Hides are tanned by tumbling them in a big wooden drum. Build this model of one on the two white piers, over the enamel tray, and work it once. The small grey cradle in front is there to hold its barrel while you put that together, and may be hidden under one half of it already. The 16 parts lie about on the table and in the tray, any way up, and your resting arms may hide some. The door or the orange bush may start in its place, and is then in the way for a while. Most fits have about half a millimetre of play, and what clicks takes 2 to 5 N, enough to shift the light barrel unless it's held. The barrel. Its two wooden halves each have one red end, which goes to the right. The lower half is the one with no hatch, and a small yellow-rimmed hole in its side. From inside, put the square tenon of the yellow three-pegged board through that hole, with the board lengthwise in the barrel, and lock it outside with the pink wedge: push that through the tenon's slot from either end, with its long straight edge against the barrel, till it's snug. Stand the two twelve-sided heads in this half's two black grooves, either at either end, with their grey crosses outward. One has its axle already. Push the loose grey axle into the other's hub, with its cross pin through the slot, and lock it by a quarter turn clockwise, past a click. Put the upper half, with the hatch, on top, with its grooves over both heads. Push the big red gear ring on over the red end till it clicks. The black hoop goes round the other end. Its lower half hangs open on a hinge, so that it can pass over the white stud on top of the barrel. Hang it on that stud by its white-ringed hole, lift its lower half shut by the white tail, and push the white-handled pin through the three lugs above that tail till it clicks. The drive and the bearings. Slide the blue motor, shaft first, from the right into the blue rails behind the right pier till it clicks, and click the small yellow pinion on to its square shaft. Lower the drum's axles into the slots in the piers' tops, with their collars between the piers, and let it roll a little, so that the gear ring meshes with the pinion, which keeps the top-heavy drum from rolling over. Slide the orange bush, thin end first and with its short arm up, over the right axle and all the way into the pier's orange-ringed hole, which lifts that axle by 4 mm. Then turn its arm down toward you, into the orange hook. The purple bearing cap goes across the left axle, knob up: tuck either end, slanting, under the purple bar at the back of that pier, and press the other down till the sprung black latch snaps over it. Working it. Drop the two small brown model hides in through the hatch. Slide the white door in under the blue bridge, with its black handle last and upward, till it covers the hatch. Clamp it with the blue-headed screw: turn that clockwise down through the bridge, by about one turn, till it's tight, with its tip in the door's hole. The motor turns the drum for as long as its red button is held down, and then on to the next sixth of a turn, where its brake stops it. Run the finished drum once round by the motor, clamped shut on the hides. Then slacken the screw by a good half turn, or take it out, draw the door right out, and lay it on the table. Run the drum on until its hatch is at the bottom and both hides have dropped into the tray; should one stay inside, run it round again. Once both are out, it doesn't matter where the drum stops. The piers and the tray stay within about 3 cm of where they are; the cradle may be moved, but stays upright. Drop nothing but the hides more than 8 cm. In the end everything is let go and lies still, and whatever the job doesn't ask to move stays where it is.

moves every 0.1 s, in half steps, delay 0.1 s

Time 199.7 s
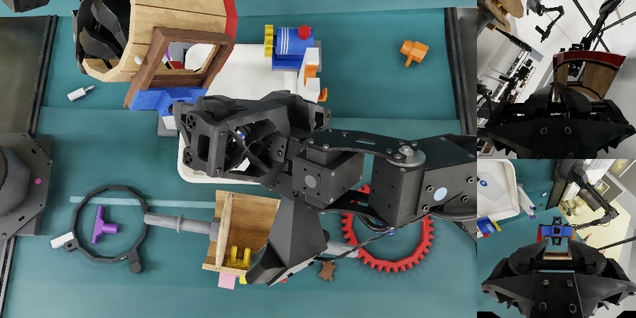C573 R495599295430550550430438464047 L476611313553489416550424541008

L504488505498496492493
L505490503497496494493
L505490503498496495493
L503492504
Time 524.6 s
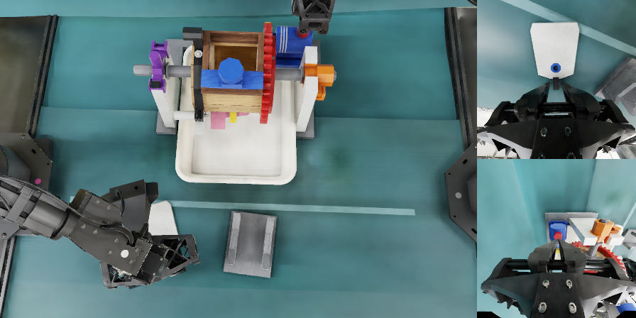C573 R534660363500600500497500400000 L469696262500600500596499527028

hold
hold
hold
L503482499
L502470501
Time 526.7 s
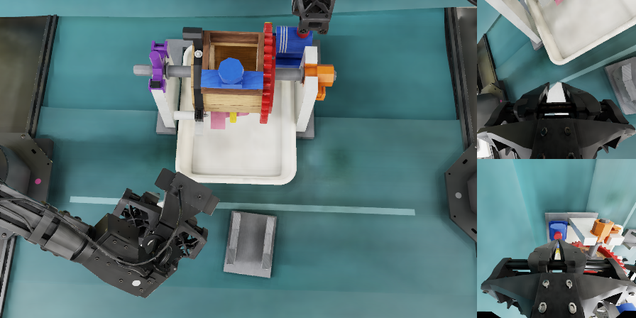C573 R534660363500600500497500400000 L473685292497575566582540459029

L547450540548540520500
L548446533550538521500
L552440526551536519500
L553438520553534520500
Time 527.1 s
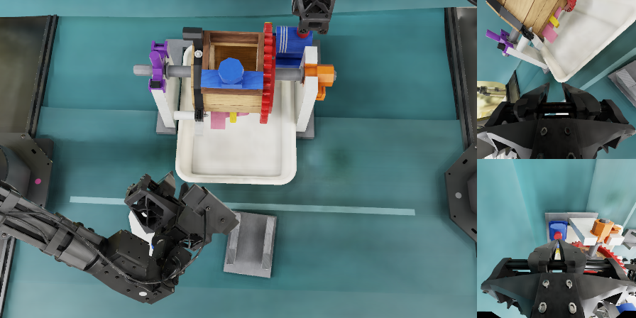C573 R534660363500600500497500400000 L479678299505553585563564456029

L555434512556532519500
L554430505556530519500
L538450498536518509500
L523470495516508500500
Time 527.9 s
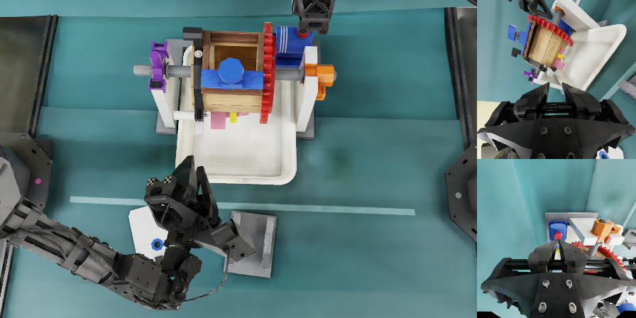C573 R534660363500600500497500400000 L487667302517522596543586472029

L506492497
L504494497
L502498496
hold
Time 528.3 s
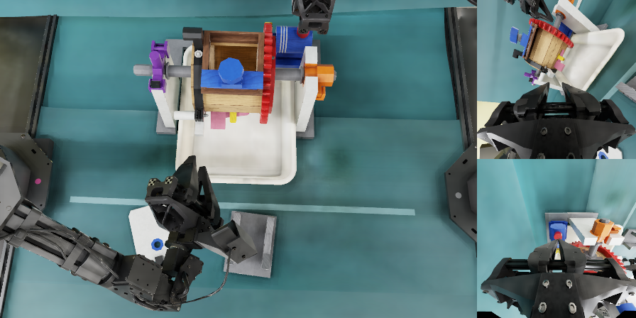C573 R534660363500600500497500400000 L488666302518522596543586472029

hold
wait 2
R498512499
R498526499
R500540500
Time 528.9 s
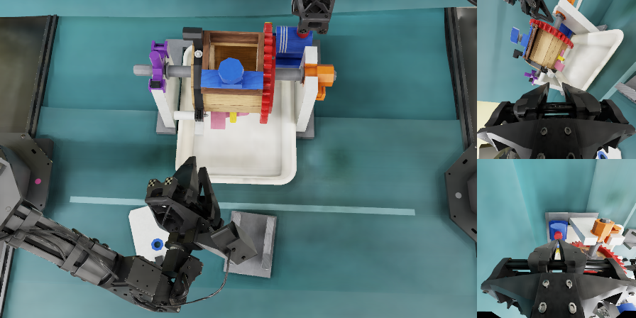C573 R533660363499600500497500400000 L488666302518522596544585472029

R499546497
R502538496
R502530496
R503524495
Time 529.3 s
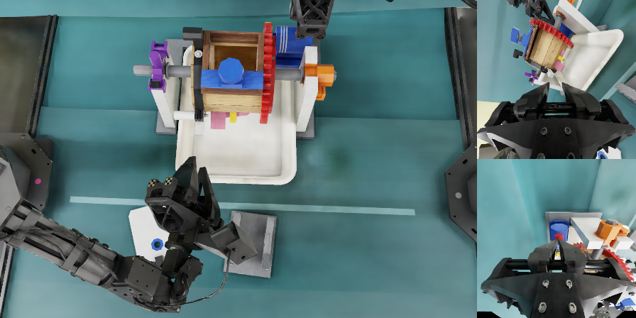C573 R533664364498600502497502400000 L488666302518522596544585472029

R503520495
R504520497
R503520495
R504518497
R502514496
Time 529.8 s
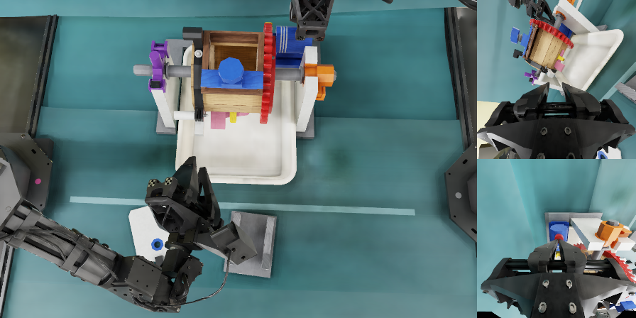C573 R533665364499600501497501400000 L488666302518522596544585472029

R501506498
hold
hold
hold
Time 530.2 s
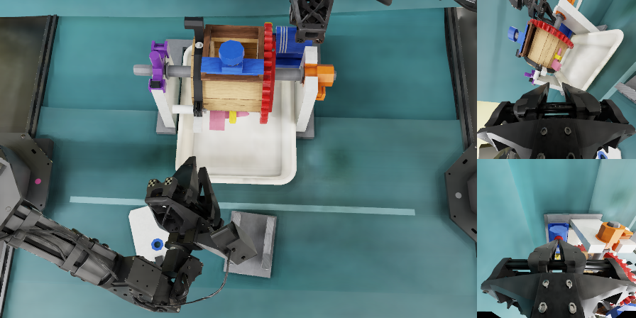C573 R533666363500600500497500400000 L488666302518522596544585472029

hold
hold
hold
hold
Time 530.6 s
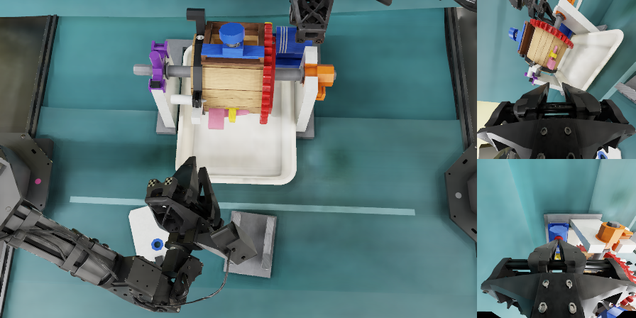C573 R533666363500600500497500400000 L488666302518522596544585472029

hold
hold
hold
hold
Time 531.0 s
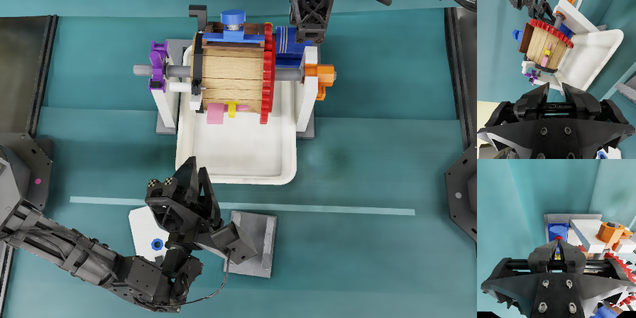C573 R533666363500600500497500400000 L488666302518522596544585472029

hold
hold
hold
hold
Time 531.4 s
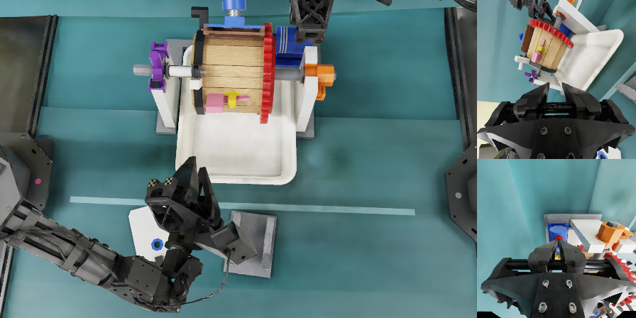C573 R533666363500600500497500400000 L488666302518522596544585472029

hold
hold
hold
hold
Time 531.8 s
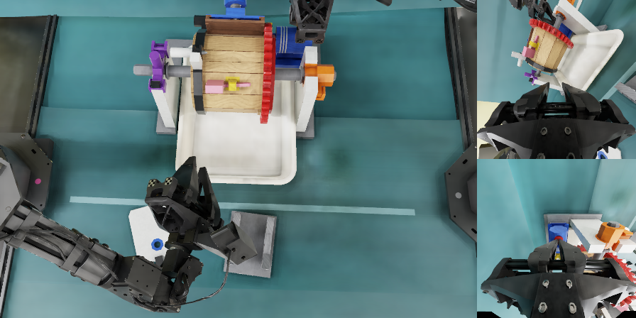C573 R533666363500600500497500400000 L488666302518522596544585472029

hold
hold
hold
hold
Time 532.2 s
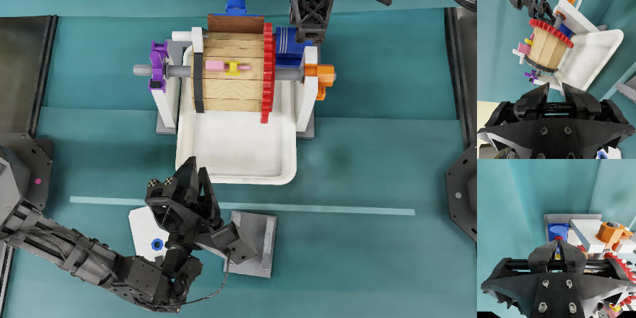C573 R533666363500600500497500400000 L488666302518522596544585472029

hold
hold
hold
R500474500
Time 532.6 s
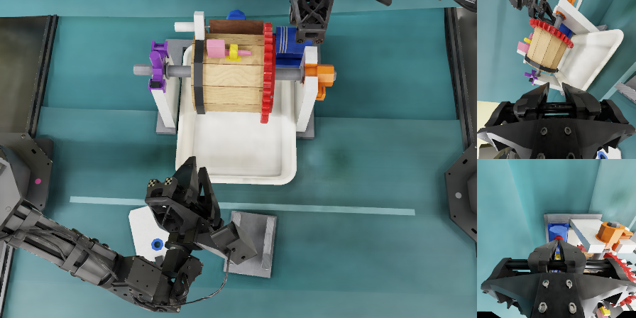C573 R533666363500600500497500400000 L488666302518522596544585472029

R500446500
R498450504
R496462507
R494472506503500506500
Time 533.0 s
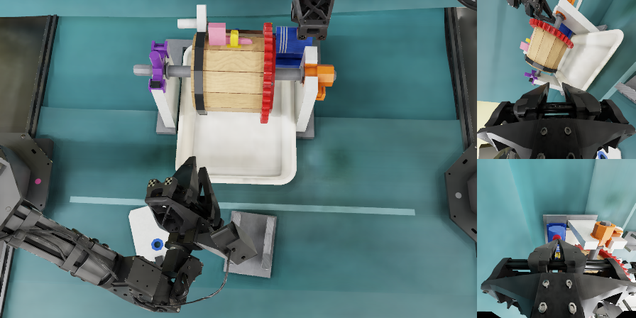C573 R534663362502600498497498400000 L488666302518522596544585472029

R493474508505500507500
R493474508505500507500
R495474509506500506500
R496476507504500505500
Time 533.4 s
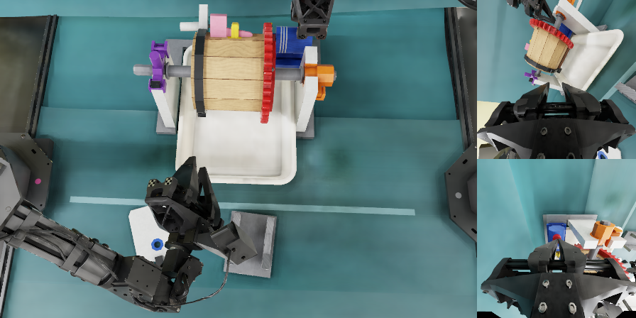C573 R534663362502600498497498400000 L488666302518522596544585472029

R497484505
R500490504
R501494503
hold
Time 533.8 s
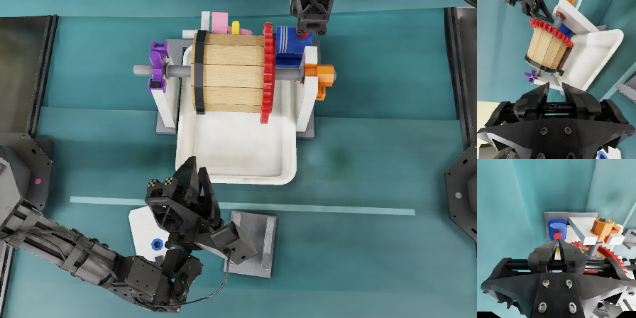C573 R533660363500600500497500400000 L488666302518522596544585472029

hold
hold
hold
hold
